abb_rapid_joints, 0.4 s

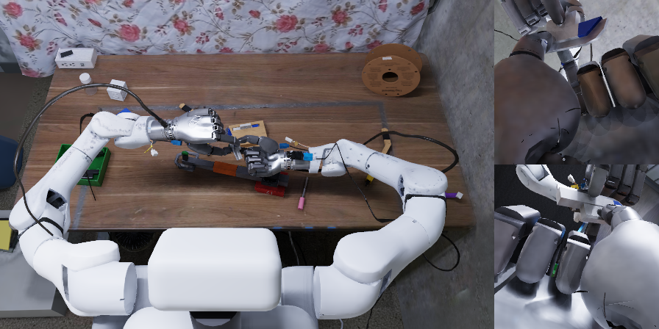R joints 12 -54 -104 -85 121 -31 53, 459 -2 283, -11 64 76, 27 -72 64, 6, tips -47 -156 229, -47 -170 230, -23 -145 131, -4 -146 130, 13 -153 123. L joints 16 52 45 -91 62 -61 43, 430 2 292, 12 -70 -71, 20 -68 71, 9, tips -54 163 214, -56 181 214, -29 158 121, -10 158 117, 5 162 110. Camera -166 -42 1252, 50 1 -87, 1 -100 0
T_ROB_R: MoveAbsJ [12.4,-53.7,-104.3,-84.9,121.0,-30.9,53.1], vmax, fine, tool0;
T_ROB_R: g_MoveTo 5.9;
T_ROB_R: Set_thumb [-46.7,-156.3,229.4];
T_ROB_R: Set_index [-46.7,-170.2,230.3];
T_ROB_R: Set_middle [-23.5,-145.0,131.4];
T_ROB_R: Set_ring [-3.5,-146.0,130.1];
T_ROB_R: Set_little [12.9,-153.1,123.2];
T_ROB_L: MoveAbsJ [15.9,51.8,44.8,-90.7,61.9,-60.7,42.5], vmax, fine, tool0;
T_ROB_L: g_MoveTo 8.8;
T_ROB_L: Set_thumb [-53.8,163.1,213.7];
T_ROB_L: Set_index [-56.4,181.0,213.7];
T_ROB_L: Set_middle [-28.6,157.9,121.0];
T_ROB_L: Set_ring [-10.3,158.2,117.2];
T_ROB_L: Set_little [4.6,162.3,110.1];

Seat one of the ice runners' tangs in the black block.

T_ROB_R: MoveAbsJ [12.2,-53.5,-104.3,-84.6,121.0,-30.7,53.6], vmax, fine, tool0;
T_ROB_R: g_MoveTo 31.5;
T_ROB_R: Set_thumb [-53.2,-144.6,234.5];
T_ROB_R: Set_index [-50.4,-179.5,234.0];
T_ROB_R: Set_little [12.9,-153.2,123.1];
T_ROB_L: MoveAbsJ [16.0,51.7,44.7,-90.6,61.9,-60.7,42.4], vmax, fine, tool0;
T_ROB_L: g_MoveTo 0.0;
